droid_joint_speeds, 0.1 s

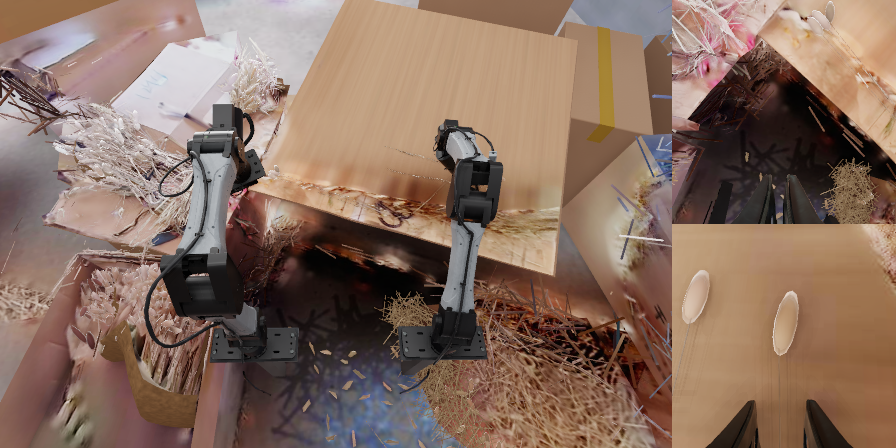R joints -7 145 117 -63 43 99, 463 -400 512, -9 -68 -73, -97 23 -9, 25. L joints 2 87 86 -68 0 -23, 339 242 718, 37 1 -93, 39 -91 14, 8. Camera -177 44 1455, 47 -1 -88, -1 -100 1

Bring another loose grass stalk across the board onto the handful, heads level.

[0.00, 0.00, 0.00, 0.02, 0.00, 0.00, 0.82, 0.00, 0.01, 0.00, 0.00, 0.00, 0.00, 0.91]
